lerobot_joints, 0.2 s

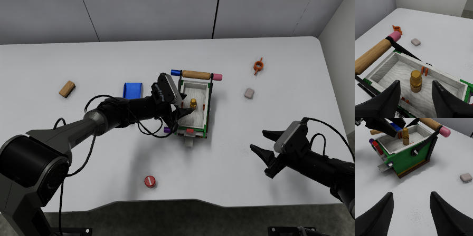R joints -17 67 -18 -99 -47 53, 247 -210 152, 58 63 -52, 73 -68 0, 46. L joints -26 112 -61 76 -31 -47, 372 -17 122, 33 -79 -52, -92 -38 0, 43. Camera 9 2 853, 40 0 -92, -1 -100 -1
{"right_j1.pos": -17.4, "right_j2.pos": 66.6, "right_j3.pos": -18.2, "right_j4.pos": -98.6, "right_j5.pos": -47.3, "right_j6.pos": 53.4, "right_grip.pos": 46, "left_j1.pos": -26.0, "left_j2.pos": 111.9, "left_j3.pos": -61.4, "left_j4.pos": 76.2, "left_j5.pos": -31.2, "left_j6.pos": -47.0, "left_grip.pos": 43}

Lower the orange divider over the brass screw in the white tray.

{"right_j1.pos": -17.4, "right_j2.pos": 66.6, "right_j3.pos": -18.2, "right_j4.pos": -98.6, "right_j5.pos": -47.3, "right_j6.pos": 53.4, "right_grip.pos": 47, "left_j1.pos": -24.9, "left_j2.pos": 109.2, "left_j3.pos": -59.5, "left_j4.pos": 77.7, "left_j5.pos": -31.9, "left_j6.pos": -47.8, "left_grip.pos": 43}
